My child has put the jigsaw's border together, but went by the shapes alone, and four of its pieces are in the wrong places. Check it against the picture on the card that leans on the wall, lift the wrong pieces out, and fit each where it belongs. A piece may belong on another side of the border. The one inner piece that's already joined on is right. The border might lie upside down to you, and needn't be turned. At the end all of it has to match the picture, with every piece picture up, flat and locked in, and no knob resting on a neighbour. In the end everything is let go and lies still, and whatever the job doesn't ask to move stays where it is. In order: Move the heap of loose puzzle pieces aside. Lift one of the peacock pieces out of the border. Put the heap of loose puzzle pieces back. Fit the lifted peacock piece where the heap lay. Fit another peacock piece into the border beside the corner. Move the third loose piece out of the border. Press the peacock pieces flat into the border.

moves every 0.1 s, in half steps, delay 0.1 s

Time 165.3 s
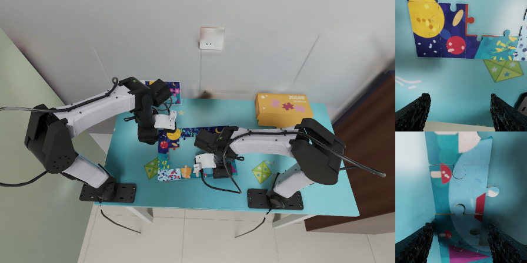C561 R528708321500600501492499600060 L463685346499600499510499401066

R477448513513502523500
R477414513508492517462
R478382515503484510462
R475410507501484504464
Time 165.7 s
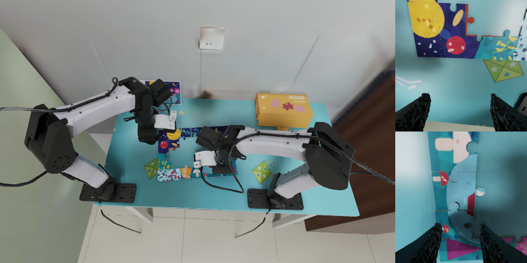C561 R525702323492600505491494599033 L463685346499600499510499401066

R483454498500490503483
R503510485496496495493
R504532482496500495500
R500538484496502495500
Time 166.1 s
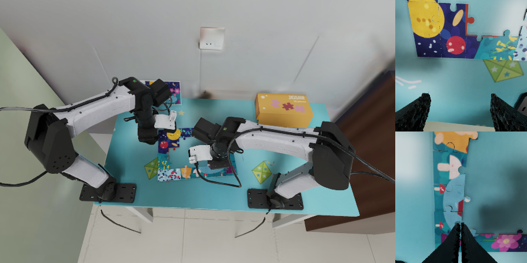C561 R521695323490599505486493599004 L463685346499600499510499401066

R492530493
R484512502502506506500
R484500505503506508500
R488496504502506506500
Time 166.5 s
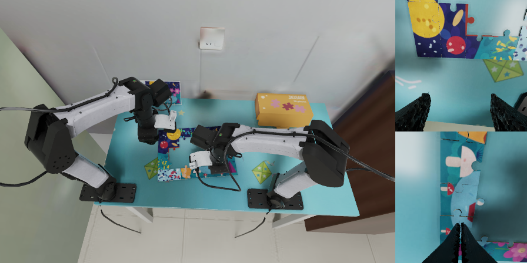C561 R522701321493600503485496599004 L463685346499600499510499401066

R490494503502506503500
R492494503502504503500
R492494503
R494494505
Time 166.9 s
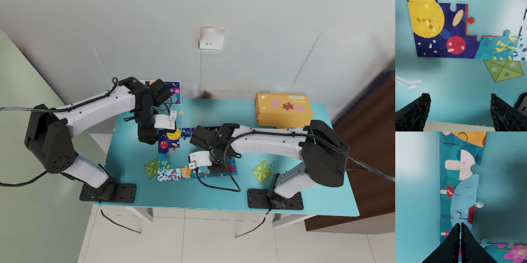C561 R521701321492600503485495599004 L463685346499600499510499401066

R494494505
R494494505
R494494505
R495494504
R495494504
R495494504
R495494504
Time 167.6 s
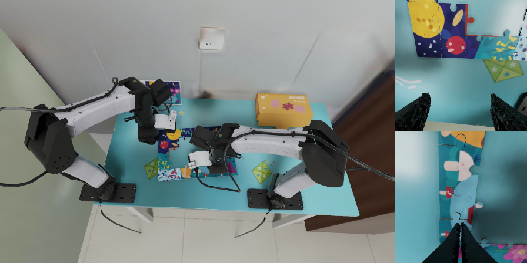C561 R521701321492600504486495599004 L463685346499600499510499401066

R495494504
R495494504
R495494504
R497494505
R498494504
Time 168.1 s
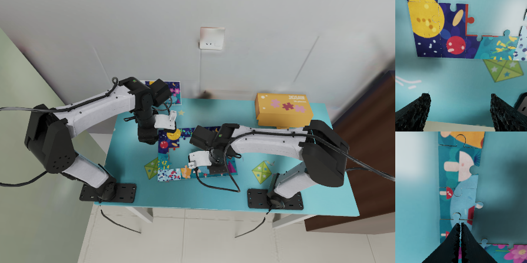C561 R521701321492600504487495599004 L463685346499600499510499401066

R498494504
R498494504
R498494504
R498494504
R498496504
R498496504
R498500504500500500500
R501506504500500497500
R502512503498500494500
R504516502497500492500
R506520501495500491500
R506520501495500491500
R506520501495500491500
R508520501495500491500
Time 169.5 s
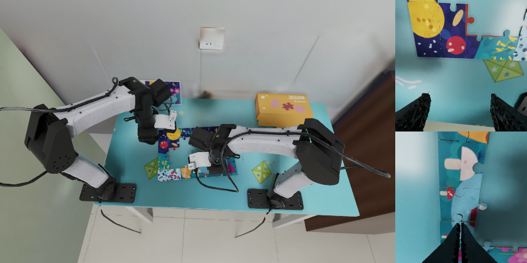C561 R522703321496600502487497599004 L463685346499600499510499401066

R508520501495500491500
R508520501495500491500
R508518501495500491500
R507516499497500492500
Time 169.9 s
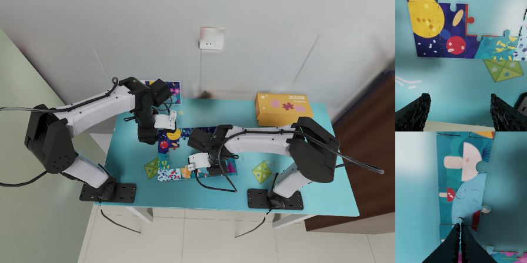C561 R522706321498600501487499599004 L463685346499600499510499401066

R506514501497500492500
R506512501498500494500
R508514501497500492500
R508512501497500492500
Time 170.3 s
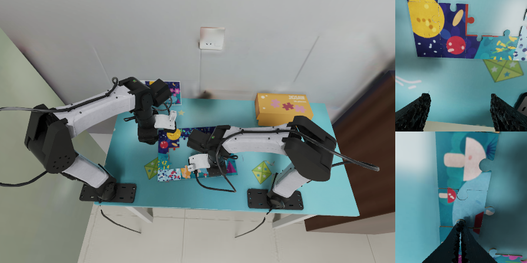C561 R523707321500600500487500599004 L463685346499600499510499401066

R513516497495500491500
R518516496496500488500
R531522488492500483500
R546532481490500477500
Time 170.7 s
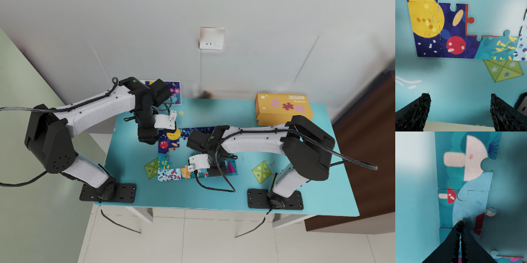C561 R523708321501600499487501599004 L463685346499600499510499401066

R565540472486500470500
R583548463482500461500
R589550461481500459500
R595552458478500456500
R595552458479500458500
R593548460479500458500
R560532473488500471500
R531520488493500485500
R521512494495500491500
R504504499500500497500
R504504499
R506504501
R506504501
R506504501
R506506501
R506506501
R504504499
R506504501
R506504501
R506504501
R500498503500500500500
R494492505501500502500
R491478507503500508500
R485466510508500514500
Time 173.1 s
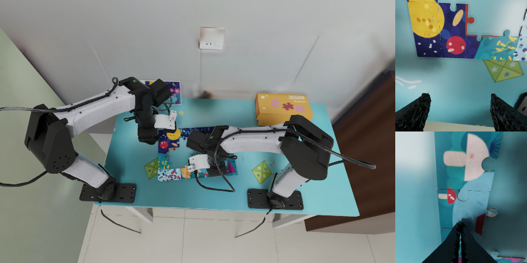C561 R523708320502600499487502599004 L463685346499600499510499401066

R483456511509500518500
R483450511510500520500
R511442511505500509527
R540436515500500500527
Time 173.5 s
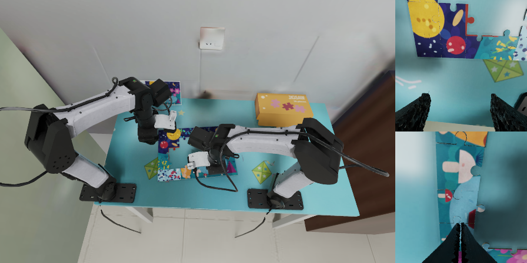C561 R521702322494600503487496599010 L463685346499600499510499401066

R564434513497498490540
R583440508492496483530
R565482495492494483523
R542522485492496483508
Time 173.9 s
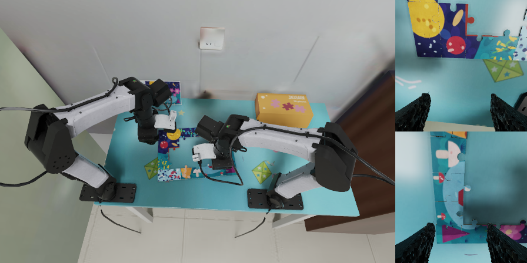C561 R525693325492600504489495599060 L463685346499600499510499401066

R524542481493498488500
R516552482494500489500
R507546487497502492500
R499538493498502494500
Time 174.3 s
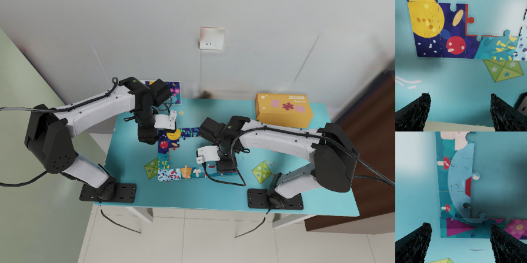C561 R529697323496600502488498599065 L463685346499600499510499401066

R500526497
R506520498
R509516495
R512516493498500494500
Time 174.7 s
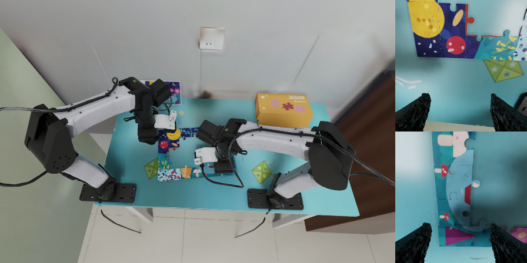C561 R527699323495600502489497599065 L463685346499600499510499401066

R513516494498500494500
R513516494497500492500
R513514494498500494500
R513514494498500494500
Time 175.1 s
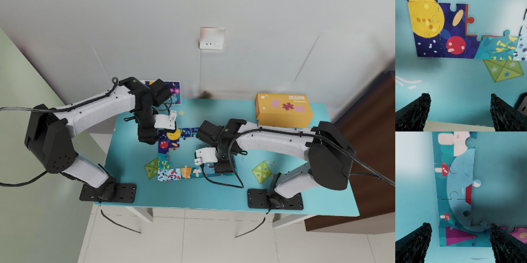C561 R527699323496600502489497599065 L463685346499600499510499401066

R513514494498500494500
R513512494498500494500
R513512494498500494500
R510510497498500494500
R509508495
R509508495
R509508495
R509508498
R509508495
R508508497
R508508497
R508508497
R508508497
R508508497
R508506497
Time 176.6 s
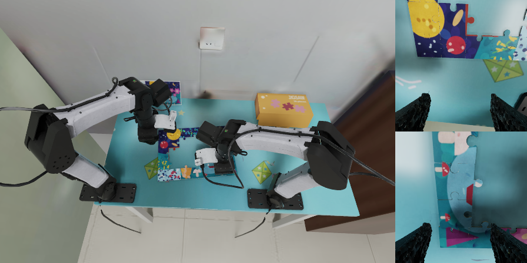C561 R528700323496600502489498599065 L463685346499600499510499401066

R506504498
R504502499
hold
R500490500502500503500
R495476504506500511500
R494466505508500514500
R491456505510500520500
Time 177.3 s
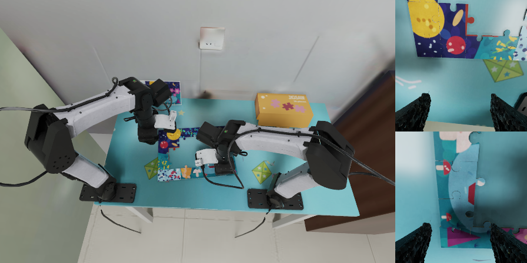C561 R528700323496600502489498599065 L463685346499600499510499401066

R527450509503496508500
R566446509497492492500
R567478504493492485500
R549502497493494485500
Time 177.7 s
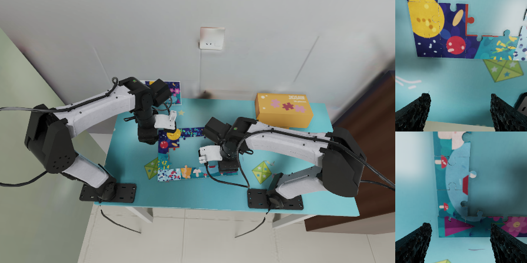C561 R531695324493600504490495599065 L463685346499600499510499401066

R522522493495494491500
R511534489495498494500
R504534492
R492526499
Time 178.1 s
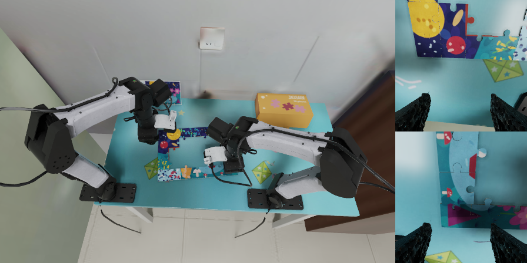C561 R536699323499600501489499599065 L463685346499600499510499401066

R488512504
R491506505
R492500503
R497500502
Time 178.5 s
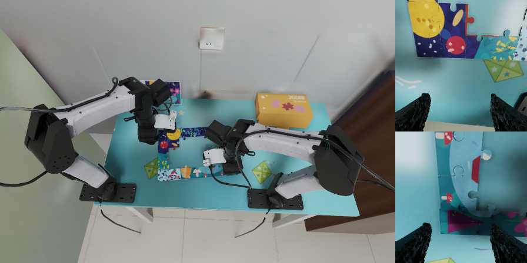C561 R535701323499600501488499599065 L463685346499600499510499401066

hold
hold
R494508499501502502500
R493516498
R490520497501504502500
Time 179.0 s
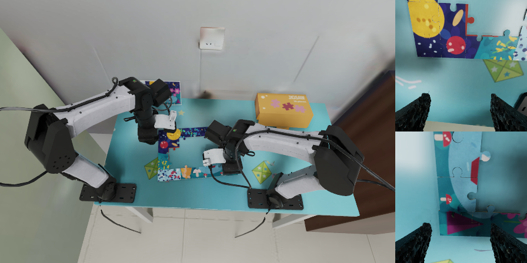C561 R535702323498600501489499599065 L463685346499600499510499401066

R493514501
R491510502
R490510503
R490514500502502503500
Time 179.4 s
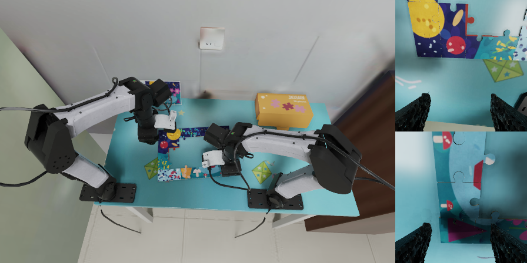C561 R534704322498600501490499599065 L463685346499600499510499401066

R492516499
R493510501
R494504502
R495502504
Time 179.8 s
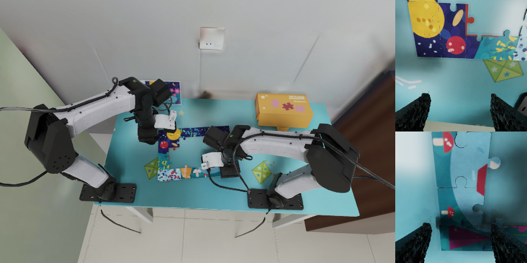C561 R534706322498600502490498600065 L463685346499600499510499401066

R497500502
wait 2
R498500501499502498500
R501500502498502497500
R503502500496500495500
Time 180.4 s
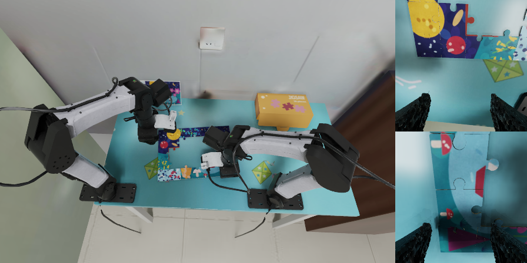C561 R534707322498600502491498600065 L463685346499600499510499401066

R501502502
R501502502496500495500
R501502502
hold
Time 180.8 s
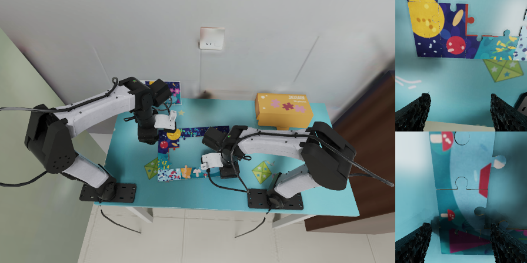C561 R534708322500600500491500600065 L463685346499600499510499401066

R501500502498500497500
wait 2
R503504500
R502508499
R502508499
R503508500
R503508500
R502508499
R502508499
R502508499
R503508500
R503508500
R500504500
R500500500500500500500
R500500500500500500480
R500500500500500500480
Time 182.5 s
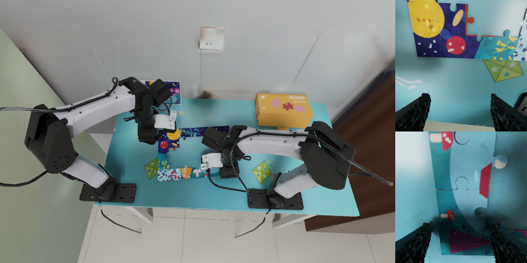C561 R534708322501600501491500600061 L463685346499600499510499401066

R501500494497500500489
hold
hold
hold
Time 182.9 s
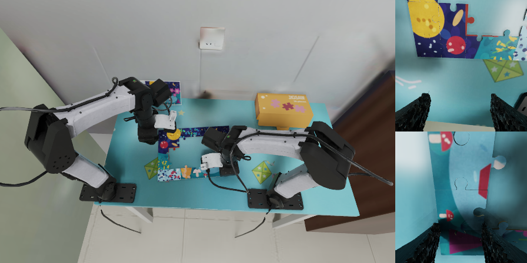C561 R534708322501600501491499600046 L463685346499600499510499401066

R502500499498500501491
R500500500498500501491
R500500500498500501493
R500500500498500501493
R500500500498500501493
R500500500498500501514
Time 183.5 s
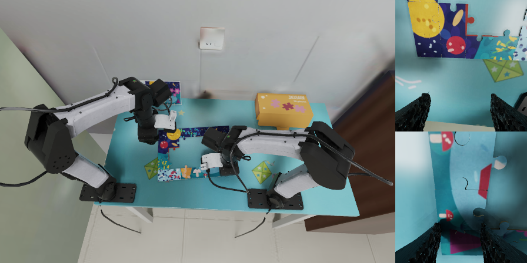C561 R534708322501600500491500600044 L463685346499600499510499401066

hold
hold
R501500504502500499491
R499500506503500500490
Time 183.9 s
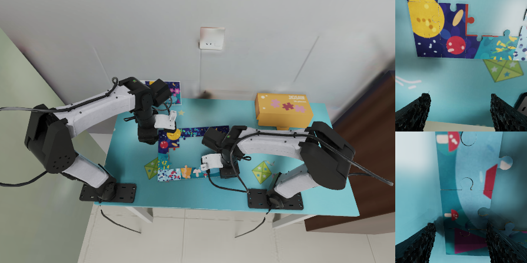C561 R534708321500600499491502600055 L463685346499600499510499401066

R499500506503500500494
hold
hold
hold
R501500502500500500517
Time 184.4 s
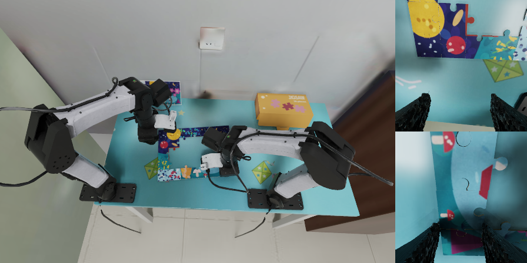C561 R534708321500600500491500600047 L463685346499600499510499401066

R501500502500500500517
R501500502500500500510
R501500504
R499500506
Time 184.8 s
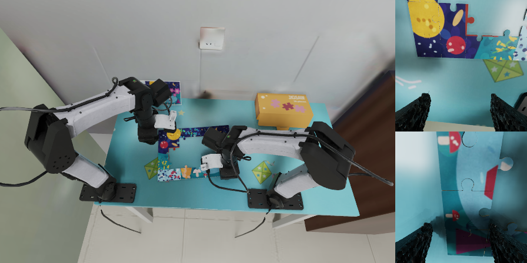C561 R534708320500600498491502600063 L463685346499600499510499401066

R499500506
R499500506
R499500506
R499500506
R499502506
R499502506
R499500506
R499500506
R499500506
R490494510505498503500
R484486515508498507500
R481474518511498511500
R476464521514500517500
R473456524516500520500
R473450524517500522500
R483422521509490508500
R493396521501482494500
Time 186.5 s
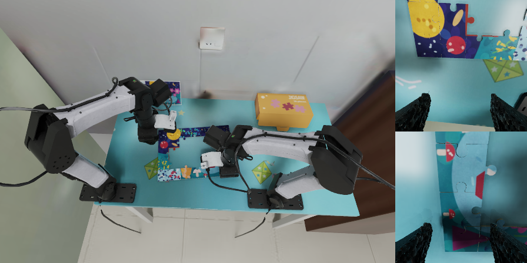C561 R532704322493600502490497600064 L463685346499600499510499401066

R494426512497484490500
R506480498495488484500
R521532481492494481500
R516542482493498485500
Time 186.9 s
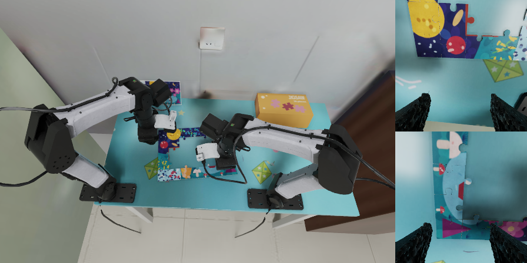C561 R528695325492600503486496599064 L463685346499600499510499401066

R507534487498500491500
R495526494
R490514500
R491506505
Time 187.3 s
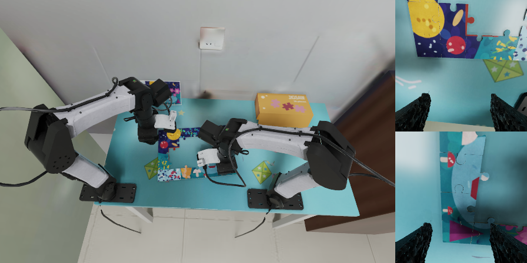C561 R530701322498600499485501599064 L463685346499600499510499401066

R494500505
R497500502
hold
hold
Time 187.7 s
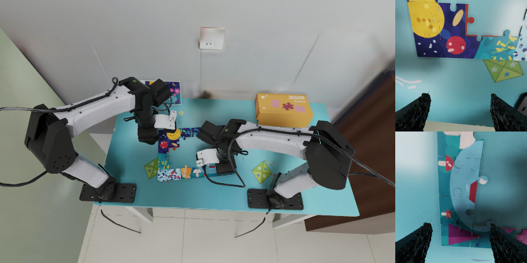C561 R529701323497600500486500599064 L463685346499600499510499401066

R491460515502500506506 L489488496
R484418528501502512506 L478474495
R477378541501502517509 L454448488500496500500
R478358543498502520506 L437422481502494499500
R488356530492498519508 L442450485503500498500
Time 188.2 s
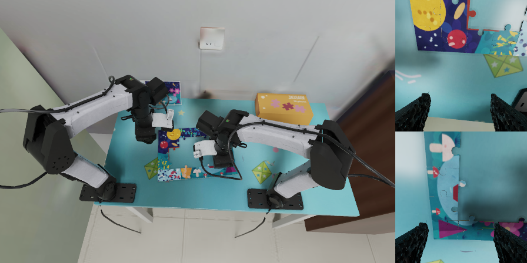C561 R525691329491600503489496599073 L460682346499600499513499401066

R494360518488496517505 L453494489
R494362512487496516508 L468532492495510504500
R495368509484496515505 L479552496494512505500
R495376509483496514508 L492544503498510501500
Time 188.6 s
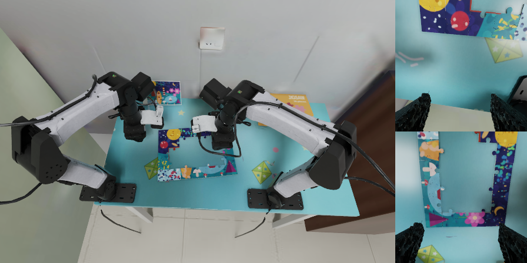C561 R520668338479598506492493599082 L453679345499600499514499401066

R495378509483496514505 L500536513503508498500
R493378508482494516508 L501526512503506498500
R492382506487496523506 L502520509503506498500
R500424490488496517500 L502516506
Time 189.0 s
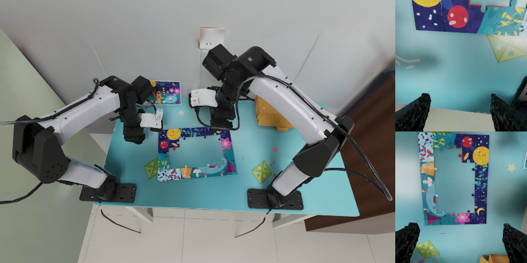C561 R517647345469595505494493600092 L452683346499600499512499401066

R506464475488494507500 L501514504
R508490468486494501500 L500514503
R507492477488494501500 L500512503
R505490481491494502500 L500512503
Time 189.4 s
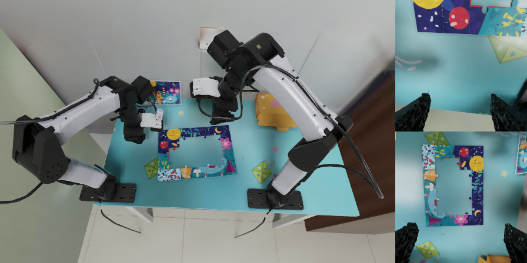C561 R517641346465594504495494600093 L452683346500600500511500401066

R504490482492494503500 L501512502
R502490483494496502500 L501512502
R502490483494496502500 L501512502
R503490485494496502500 L501512502
R504490486494496502500 L501512502
